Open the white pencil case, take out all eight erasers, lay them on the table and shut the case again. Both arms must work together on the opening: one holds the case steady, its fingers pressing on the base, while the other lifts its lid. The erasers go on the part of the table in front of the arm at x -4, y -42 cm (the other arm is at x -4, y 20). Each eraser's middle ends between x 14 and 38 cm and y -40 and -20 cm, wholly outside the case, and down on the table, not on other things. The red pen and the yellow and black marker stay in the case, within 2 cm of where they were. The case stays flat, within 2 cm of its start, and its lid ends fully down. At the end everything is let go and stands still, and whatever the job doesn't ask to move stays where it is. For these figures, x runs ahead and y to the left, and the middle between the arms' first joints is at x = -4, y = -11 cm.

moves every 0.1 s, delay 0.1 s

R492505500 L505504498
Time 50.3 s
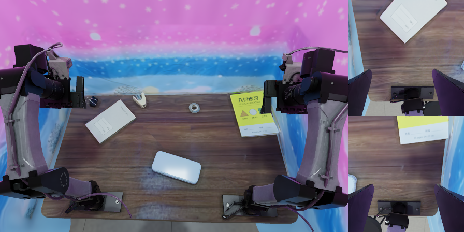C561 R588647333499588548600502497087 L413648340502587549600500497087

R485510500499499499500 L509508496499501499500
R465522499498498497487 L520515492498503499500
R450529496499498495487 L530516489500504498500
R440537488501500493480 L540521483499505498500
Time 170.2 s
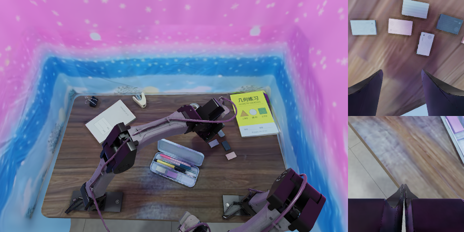C561 R507709253434544561566495575000 L535700336543584532563498422056

L451456444496475498500
L449479444496473498500
L448497444496472498500
L450526448495473499500
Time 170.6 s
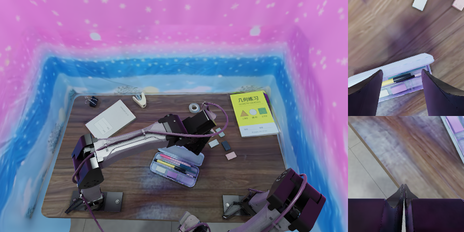C561 R507709253434544561566495575000 L519688317535586537578495437056

L454545454496475500500
L461553462497477500500
L465552466497480500500
L477538480499485501500
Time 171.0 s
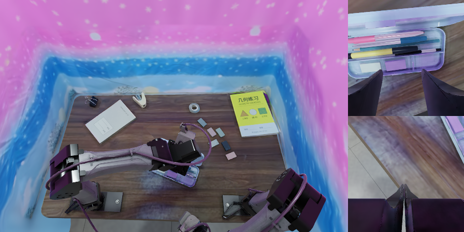C561 R507709253434544561566495575000 L504703301523590538589495455056

L487526490500490502500
L496512498502494500500
L496509499502496501500
L494509498501498502500
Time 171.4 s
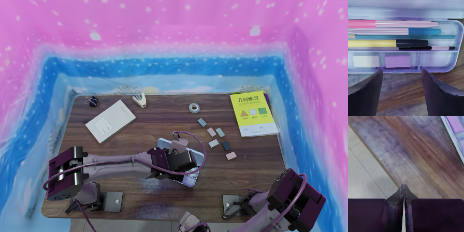C561 R507709253434544561566495575000 L501710298520590539593495464056

L494508498
L494508498
L494508498
L495505498
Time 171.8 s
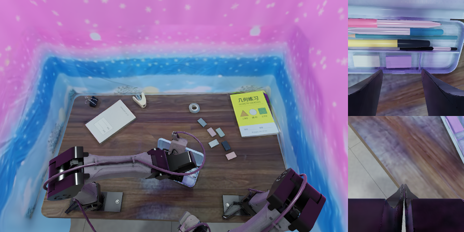C561 R507709253434544561566495575000 L501711298519590539594495465056

L498503499
hold
hold
hold
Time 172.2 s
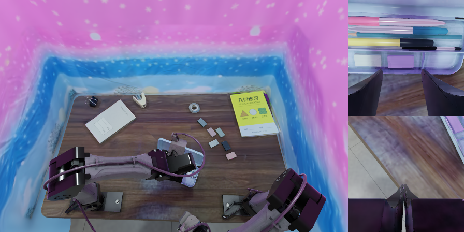C561 R507709253434544561566495575000 L500712298518590540594497466056

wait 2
L501507500500501502500
L502513500499502503500
L501517499498502505500
L499517499498502505500
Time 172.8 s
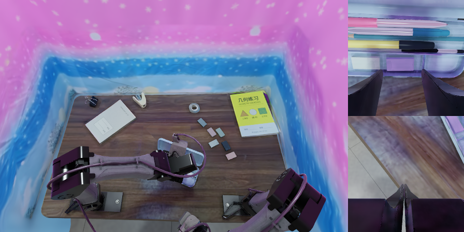C561 R507709253434544561566495575000 L500715298516591539594498466056

L499513499498501504500
L499510499499501503500
L499505499
L500502499
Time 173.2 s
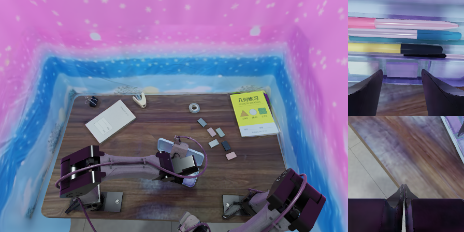C561 R507709253434544561566495575000 L500720298512592538594503466056

hold
hold
L500501500499502501478
L500500500499502501478
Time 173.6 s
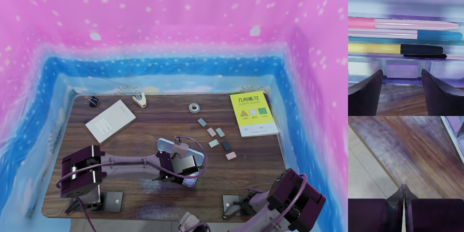C561 R507709253434544561566495575000 L500720298511592538594503466051

L500500499499501501487
L500500499499501501492
L500500500499501501492
L500500500499501501492
L501493500500501498490
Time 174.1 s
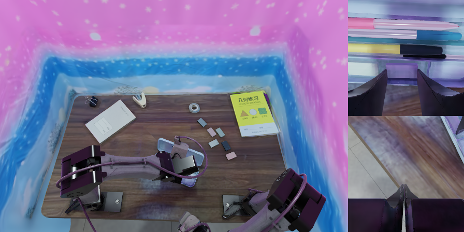C561 R507709253434544561566495575000 L500720298512592538594503465042

L501486501501501496490
L503466503502501492490
L505446505503502488490
L521428522504507487490
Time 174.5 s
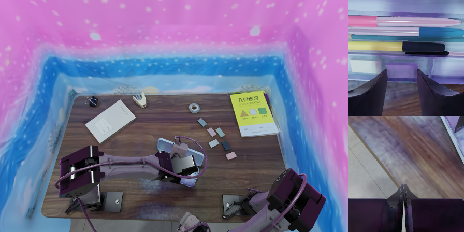C561 R507709253434544561566495575000 L498718297512592538593503463042

L538419538504512488490
L547419551504517491490
L545426553504521496490
L545452555504525499490
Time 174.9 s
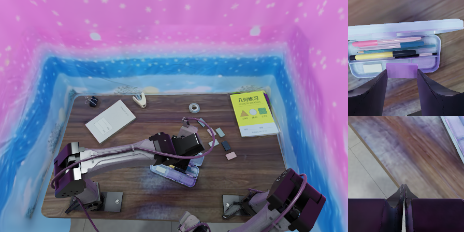C561 R507709253434544561566495575000 L509694308524589538588496454042

L549471559504527499490
L546506558503528500490
L543533555503527500490
L539550550503526500490
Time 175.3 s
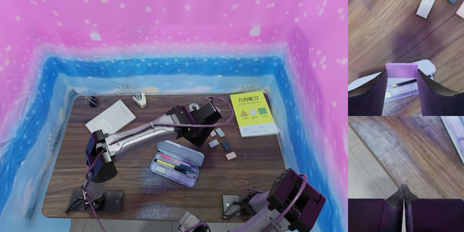C561 R507709253434544561566495575000 L526690327532589534575498434042

L539554548503525500490
L531547539502520499490
L525540531502516498490
L516524519501510498490
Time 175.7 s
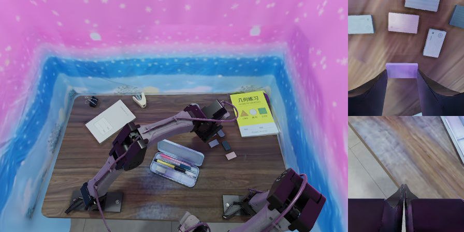C561 R507709253434544561566495575000 L536714339534590526558502418042

L512512513501505497490
L509498511501502496490
L507494509501500496490
L505494509500500496490
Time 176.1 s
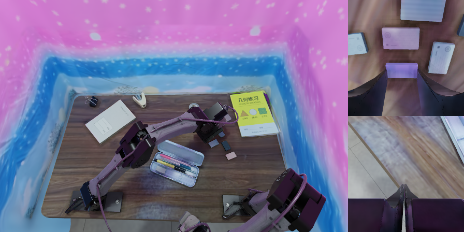C561 R507709253434544561566495575000 L538720341534591523552502414042

L504494508500499496490
L504494508500499496490
L504494508500499497490
L504494508501499497490
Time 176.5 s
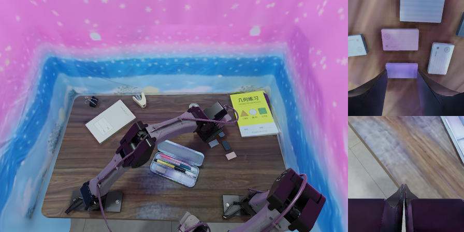C561 R507709253434544561566495575000 L538720342535591523551502414042

L503495506
L502496503
L502496501
L502496500
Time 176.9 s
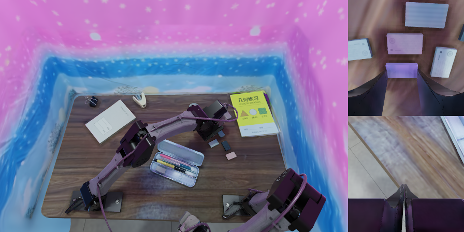C561 R507709253434544561566495575000 L539720343536590523552501415042

L501496501
L501496500
L501497500
L501497500
L500497500
L500497500
L500497500
L500497500
L500497500
L500497500
L500497500
L500497500
L500498500
L500498500
L500498500500499500515
L500498500500499500515
L500498500500500499511
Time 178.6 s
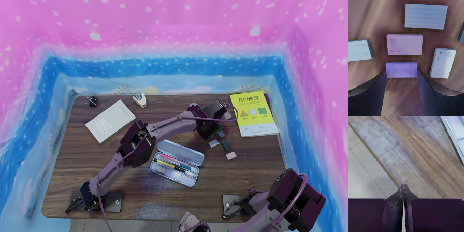C561 R507709253434544561566495575000 L539720343537590523552501415050

L500498500
hold
hold
L500490500501500499500
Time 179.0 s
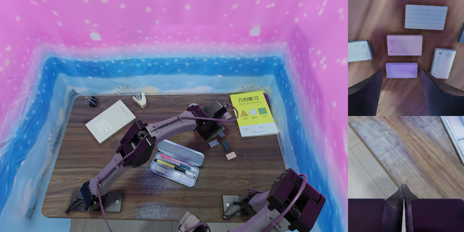C561 R507709253434544561566495575000 L539720344537590524552501415055

L502481501502500497500
L493464494502497496500
L483450486502494496500
L465442472500489497500
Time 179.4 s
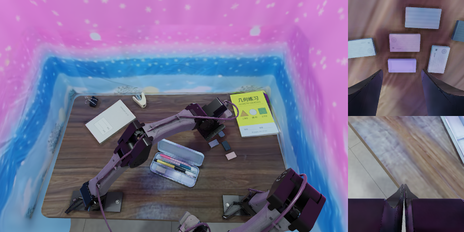C561 R507709253434544561566495575000 L539713343540588525553501415055

L454442461498484498500
L444451454496480500500
L443460449496478501500
L440489445495476501500
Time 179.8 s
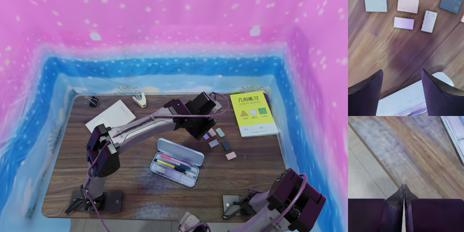C561 R507709253434544561566495575000 L524689333541586531564497424055

L437513444496474501500
L438543447495474502500
L443560452496475502500
L447567457496476503500
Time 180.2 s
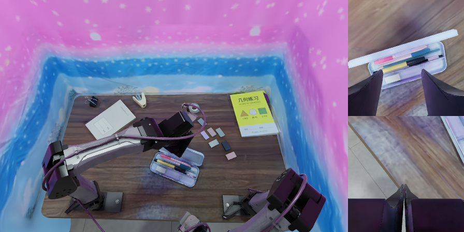C561 R507709253434544561566495575000 L503689315536586537579492440055

L448568460496477504500
L464555474497483506500
L478544487497488508500
L490529496499493507500
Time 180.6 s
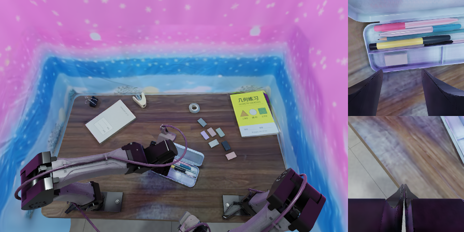C561 R507709253434544561566495575000 L490706303528588539589491456055

L492523497499496507500
L491520496499498507500
L491519496499499507500
L491519496500499507500
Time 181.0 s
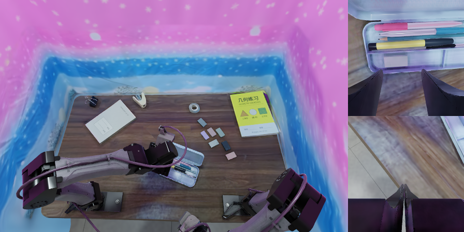C561 R507709253434544561566495575000 L490708304527588540591491459055

L491519496500499507500
L492514497500499506500
L496507499500499503500
L498503500
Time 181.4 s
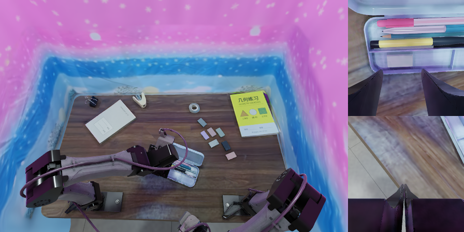C561 R507709253434544561566495575000 L488712303522589540592495460055

L499502500
hold
hold
hold
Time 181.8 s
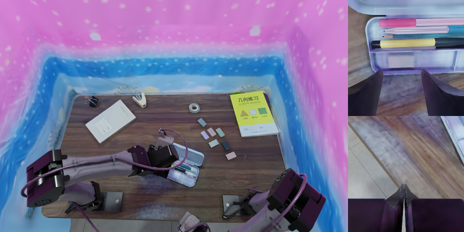C561 R507709253434544561566495575000 L487712303521589540592496461055

hold
L501506500499500502500
L503513501499500503500
L502516501499500504500
L501515500499500504500
L499512500499500504500
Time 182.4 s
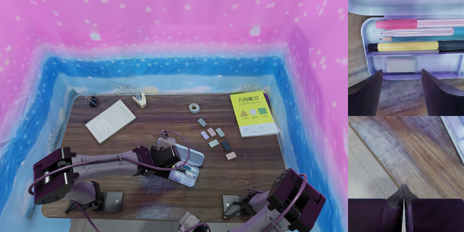C561 R507709253434544561566495575000 L488717303517590539592500460055

L498510499498500504500
L499505500
hold
hold
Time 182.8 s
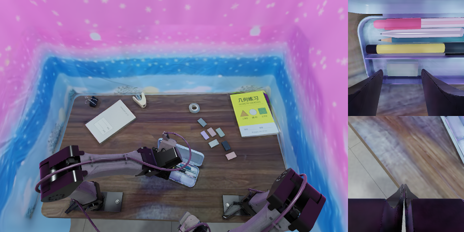C561 R507709253434544561566495575000 L487720302514592538592503460055

hold
L501500501500500500477
L501500501500500500477
L500500501500500500487
